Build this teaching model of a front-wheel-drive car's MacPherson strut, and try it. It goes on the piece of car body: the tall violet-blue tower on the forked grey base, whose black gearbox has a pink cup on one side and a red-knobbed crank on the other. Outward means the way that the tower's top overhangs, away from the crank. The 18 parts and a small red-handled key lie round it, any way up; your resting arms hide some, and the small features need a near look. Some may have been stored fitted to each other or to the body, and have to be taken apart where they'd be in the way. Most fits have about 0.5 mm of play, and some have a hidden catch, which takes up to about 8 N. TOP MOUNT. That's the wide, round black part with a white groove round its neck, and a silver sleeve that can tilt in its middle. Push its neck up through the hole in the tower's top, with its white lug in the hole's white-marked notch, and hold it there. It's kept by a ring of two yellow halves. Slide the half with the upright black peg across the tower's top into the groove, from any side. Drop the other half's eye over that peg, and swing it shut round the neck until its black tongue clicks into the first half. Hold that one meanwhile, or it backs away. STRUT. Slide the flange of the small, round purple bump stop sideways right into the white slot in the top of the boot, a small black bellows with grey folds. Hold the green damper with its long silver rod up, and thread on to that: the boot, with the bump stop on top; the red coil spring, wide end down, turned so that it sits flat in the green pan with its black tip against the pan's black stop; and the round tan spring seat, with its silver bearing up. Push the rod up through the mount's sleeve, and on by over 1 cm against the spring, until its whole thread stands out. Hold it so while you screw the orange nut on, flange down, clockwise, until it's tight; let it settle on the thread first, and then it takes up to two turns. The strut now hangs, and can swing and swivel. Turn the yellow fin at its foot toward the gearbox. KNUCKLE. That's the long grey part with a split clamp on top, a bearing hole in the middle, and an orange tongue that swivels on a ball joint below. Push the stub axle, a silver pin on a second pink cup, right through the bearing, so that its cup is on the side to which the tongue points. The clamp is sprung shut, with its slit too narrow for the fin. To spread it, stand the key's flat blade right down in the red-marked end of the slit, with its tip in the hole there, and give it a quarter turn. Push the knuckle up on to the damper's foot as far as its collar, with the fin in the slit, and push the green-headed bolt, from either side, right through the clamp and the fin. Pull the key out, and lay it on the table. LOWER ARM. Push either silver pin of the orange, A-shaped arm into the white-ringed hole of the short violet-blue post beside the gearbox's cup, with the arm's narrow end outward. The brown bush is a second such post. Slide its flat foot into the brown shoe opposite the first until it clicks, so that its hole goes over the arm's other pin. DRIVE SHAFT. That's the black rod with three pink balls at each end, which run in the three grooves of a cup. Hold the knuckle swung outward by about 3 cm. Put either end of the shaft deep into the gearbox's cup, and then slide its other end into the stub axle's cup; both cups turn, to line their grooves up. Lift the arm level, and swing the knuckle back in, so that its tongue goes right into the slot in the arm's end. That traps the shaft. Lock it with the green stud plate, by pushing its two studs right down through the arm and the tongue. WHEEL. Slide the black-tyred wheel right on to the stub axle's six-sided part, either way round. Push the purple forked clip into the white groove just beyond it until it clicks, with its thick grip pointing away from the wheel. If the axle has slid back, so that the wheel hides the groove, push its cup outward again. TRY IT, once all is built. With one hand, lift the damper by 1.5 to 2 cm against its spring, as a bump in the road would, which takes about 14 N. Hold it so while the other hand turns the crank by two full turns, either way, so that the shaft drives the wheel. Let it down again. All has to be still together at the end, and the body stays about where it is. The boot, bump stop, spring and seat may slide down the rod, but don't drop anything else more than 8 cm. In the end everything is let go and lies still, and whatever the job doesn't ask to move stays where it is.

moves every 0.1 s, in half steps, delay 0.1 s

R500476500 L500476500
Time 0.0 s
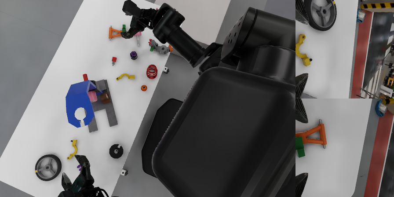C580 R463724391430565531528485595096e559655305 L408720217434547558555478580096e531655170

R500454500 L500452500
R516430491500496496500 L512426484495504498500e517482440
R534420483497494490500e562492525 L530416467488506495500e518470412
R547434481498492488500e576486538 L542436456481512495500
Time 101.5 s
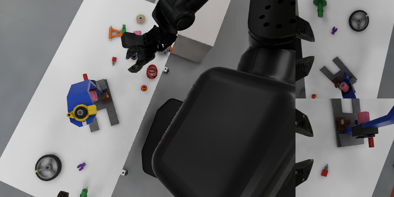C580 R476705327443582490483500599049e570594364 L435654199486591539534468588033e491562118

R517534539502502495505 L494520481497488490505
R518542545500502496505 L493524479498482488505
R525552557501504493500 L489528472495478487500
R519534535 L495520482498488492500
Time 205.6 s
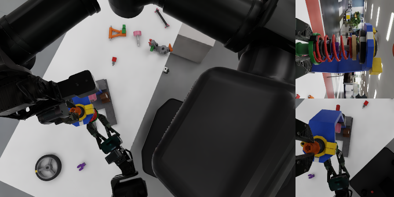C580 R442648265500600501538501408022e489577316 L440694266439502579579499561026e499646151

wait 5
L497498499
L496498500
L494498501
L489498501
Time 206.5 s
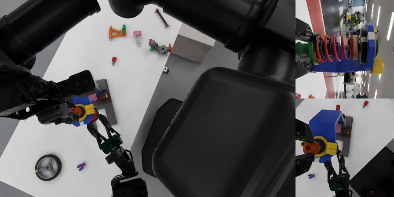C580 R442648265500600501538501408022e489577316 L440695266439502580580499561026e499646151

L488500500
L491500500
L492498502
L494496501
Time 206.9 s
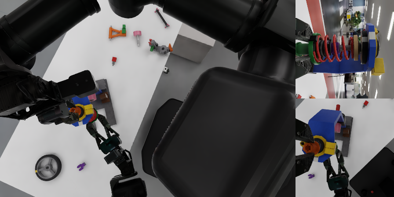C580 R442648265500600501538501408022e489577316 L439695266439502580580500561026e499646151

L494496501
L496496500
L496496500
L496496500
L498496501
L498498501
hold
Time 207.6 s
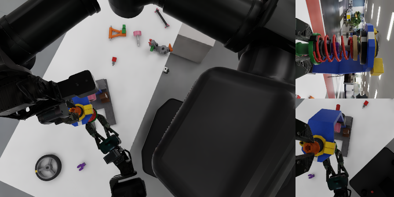C580 R442648265500600501538501408022e489577316 L439695266439502579579500561026e499646151

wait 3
L500504500
L500506500
L500510500
L502512499
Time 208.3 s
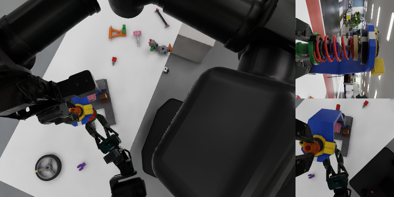C580 R442648265500600501538501408022e489577316 L438695267439502579579499561026e499647152

L502514499
L502516499
L502516499
L502514499
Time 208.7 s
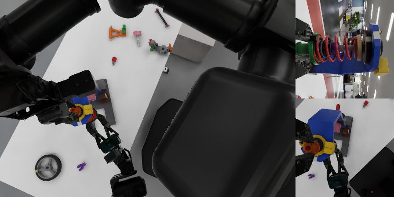C580 R442648265500600501538501408022e489577316 L438697267439501579579499561026e499648153

L502510499
L503508498
L503508498
L503508498
L503508498
L503506498
L503506498
L502504499
L502504499
hold
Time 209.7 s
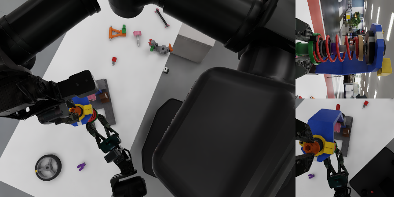C580 R442648265500600501538501408022e489577316 L438698267439502579579499561026e500648154

hold
L500502500
L497502499
L496500500
L491498500
L491498500
L493496499
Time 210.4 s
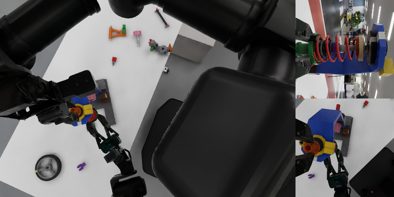C580 R442648265500600501538501408022e489577316 L438699266439502580580499561026e500648154

L496496500
L496496500
L494496501
L494496501
L496496500
L496496500
L497496499
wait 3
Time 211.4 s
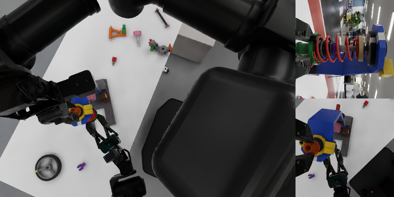C580 R442648265500600501538501408022e489577316 L438698267439502579579499561026e499648154

hold
L497500499
L496500497
L495498498
L491498500
L492500502
L493500504
L500500504
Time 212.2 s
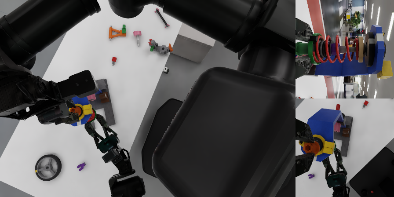C580 R442648265500600501538501408022e489577316 L436698267439502579579499561026e499648154

L505500504
L509500504
L510500501
L511500499
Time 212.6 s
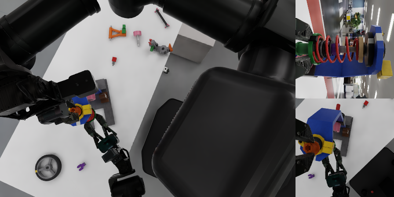C580 R442648265500600501538501408022e489577316 L436698267438502579579499562026e499648154

L510500497
L505500497
L503498496
L501498497
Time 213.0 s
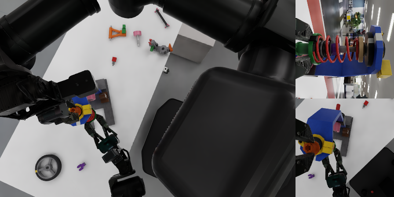C580 R442648265500600501538501408022e489577316 L436698266439502579579499561026e499648154

L497498499
L497498502
L496496505
L500498504
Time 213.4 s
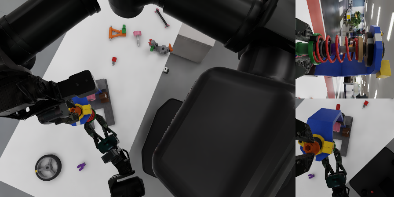C580 R442648265500600501538501408022e489577316 L436697266439502579579500561026e499647153

L502496508
L505494504
L506494503
L505496502
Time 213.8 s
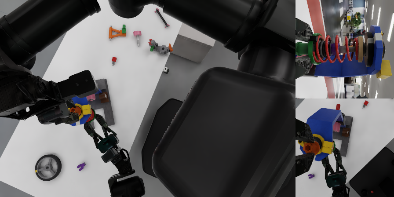C580 R442648265500600501538501408022e489577316 L436697267439502579579499561026e499647154

L506496499
L507498501
L505500502
L505500502
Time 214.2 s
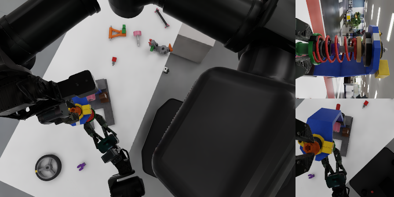C580 R442648265500600501538501408022e489577316 L436697267439502579579499561026e498647153

L505500502
L505500502
L504500500
L504500500
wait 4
L501498502
L500494500
L498492501
L498492501
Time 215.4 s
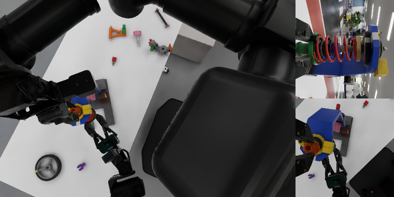C580 R442648265500600501538501408022e489577316 L437696267439502579579500561025e498647153

L498490501
L496490500
L496490500
L496490500
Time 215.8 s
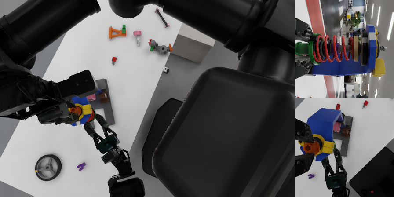C580 R442648265500600501538501408022e489577316 L437695266439502580580500561025e498646152

L496490500
L496494500
L496496500
L496496500
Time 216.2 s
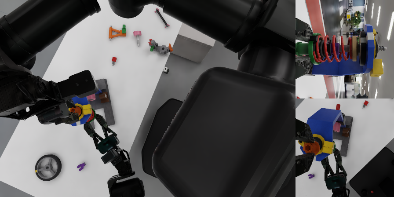C580 R442648265500600501538501408022e489577316 L437694267439502580580500561025e498646151

L496496500
L496496500
L496496500
L496496500
L496496500
L496496500
L496496500
L496498500
L496498500
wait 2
R497504502
R494506501
R491510500
R488510500497498499490
R493508499
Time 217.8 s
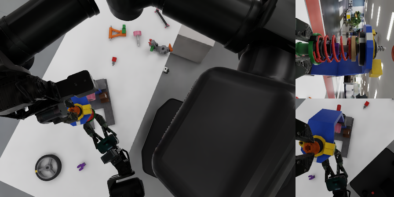C580 R440649266500600501539501408022e488578315 L437694267439502580580499561025e498646151

R493508499
R491508500
R493508499
R495508498
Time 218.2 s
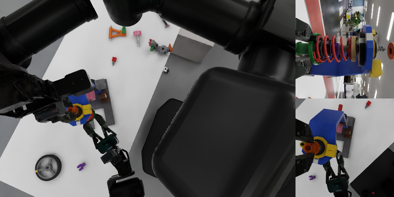C580 R438651266500600501539501408022e488580313 L436694267439502579579500561025e498646151

R495508498
R497504499
hold
hold
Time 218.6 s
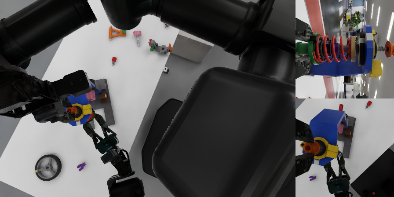C580 R437652266500600501539501408022e487580312 L436694267439502579579500561025e498646151

hold
R500502500499502498508
R500504500
R502508499
R502510499499502498500
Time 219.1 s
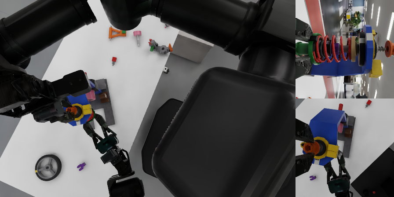C580 R437652266500600500538500408023e487581311 L436694267439502579579500561025e498646151

R502510499
R500510500
R500510500
R500512500
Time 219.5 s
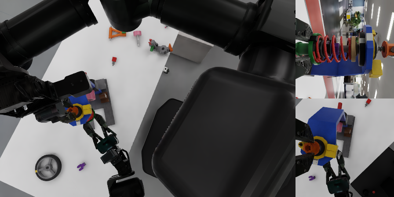C580 R437654266501600500538500407023e487582311 L436694267439502579579500561025e498646151

R502510499
R501506497
R502504499
Re501494506
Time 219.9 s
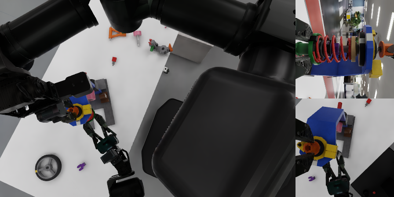C580 R437655266501600500538500407023e487583311 L436694267439502579579500561025e498646151

hold
hold
hold
hold
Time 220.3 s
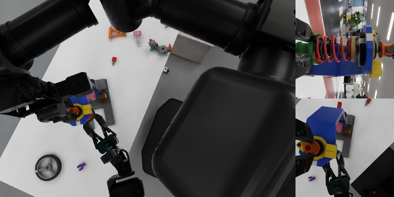C580 R437655266501600500537500407023e487582312 L436694267439502579579500561025e498646151

hold
hold
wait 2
R500500500498510501500
R500502500498520501500
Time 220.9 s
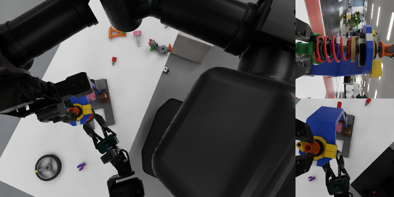C580 R437655266501600500536499407023e488582312 L436694267439502579579500561026e498646151

R501500502500530500500
R501500502502536499500
R501500502502538499500
R501500502500538500500
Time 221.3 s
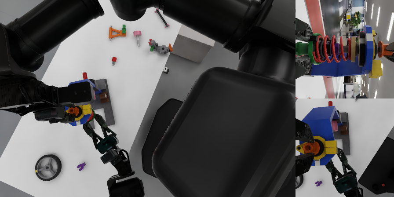C580 R437655266501600499513499401023e490582319 L436694267439502579579500561026e498646151

R501500502500538500500
R501500502500538500500
R501500502501538502500
R501500502502538499500
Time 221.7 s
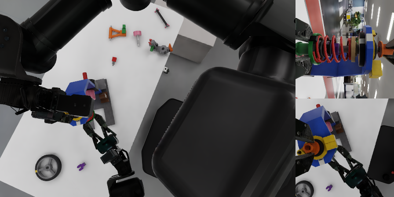C580 R437655266501600499485499401023e493582325 L436694267439502579579499561026e498646151

R501500502502538499500
R501500502500538500500
R501500502500538500500
R501500502500538500500
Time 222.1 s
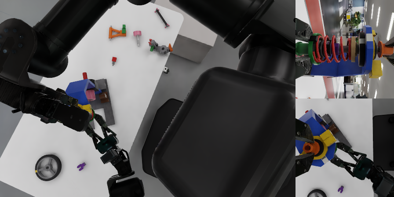C580 R437656266501600499457500410023e494582328 L436694267439502579579499561026e498646151

R502500503500538500500
R502500503502538499500
R499500503502538499500
R501498502502538499500
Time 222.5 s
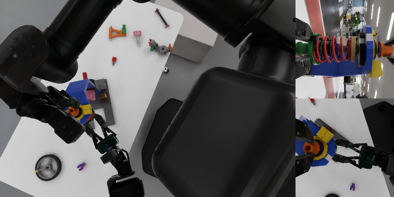C580 R437656266500600499433500426023e495582330 L436694267439502579579500561026e498646151

R501498502502540499500
R501500502502538499500
R501500502500538500500e496492493
R501500502500538500500e494492490
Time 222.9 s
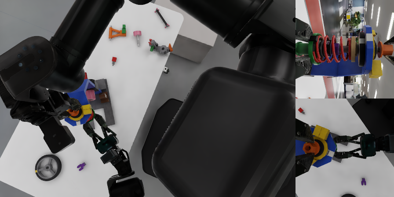C580 R437656266500600499415500448023e495583328 L436694267439502579579500561026e498646151

R500498504503538501500
R501500502502538499500
R501500502502538499500
R501500502502540499500
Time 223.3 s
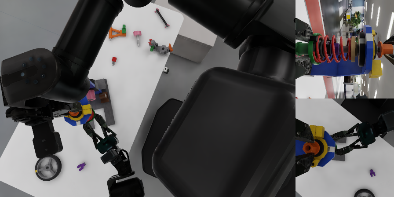C580 R437656266500600499403500474023e493582326 L436694267439502579579500561026e498646151

R501500502502540499500
R501500502499540498500
R501502502499540498500
R501502502499540498500
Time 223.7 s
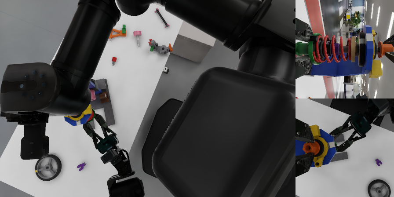C580 R437656266500600500400500502023e491583321 L436694267439502579580500561026e498646151

R501500502500534500500
R501500502501528497500
R500500500501514497500
hold
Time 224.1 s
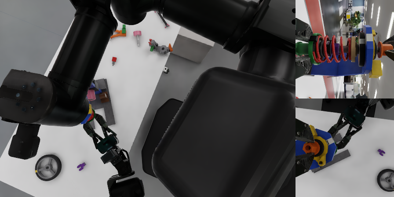C580 R437656266500600500403500523023e489584317 L437694267439502580580500561026e498646151

hold
hold
R500500500500502500524
R500500500500502500524
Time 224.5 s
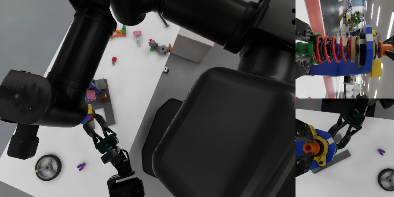C580 R437656266500600500403500524025e489584317 L437694267439502580580500561026e498646151

R500500500500480500518
R498500501500458500507
R498500508500438500500
R498498508500424500500
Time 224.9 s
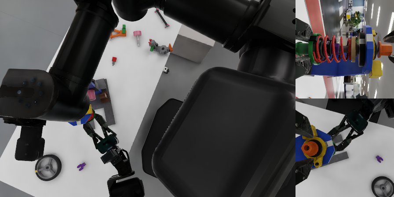C580 R437656265501600499400501502045e491584320 L436694267439502580580500561026e498646151

R499498510501420502500
R499498510501420502500
R499498510501422502500
R495498512501422502500
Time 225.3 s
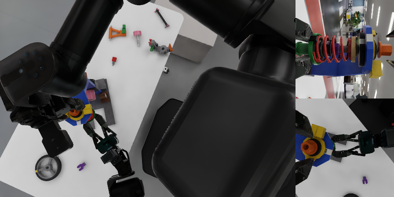C580 R437656265501600499417500444045e494581328 L436694267439502579580500561026e498646151

R496500509500422500500
R496500509500422500500
R494498506501422502500
R494498501501420502500
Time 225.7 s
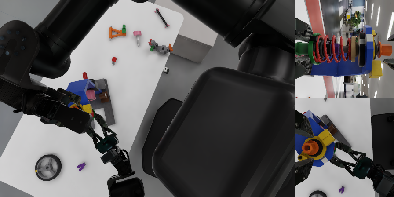C580 R438656266501600500464500407045e494581327 L436694267439502579579500561026e498646151

R494498501500420500500
R494500501500422500500
R495498498498436501500e477514442
R496498493498448501500e482516446
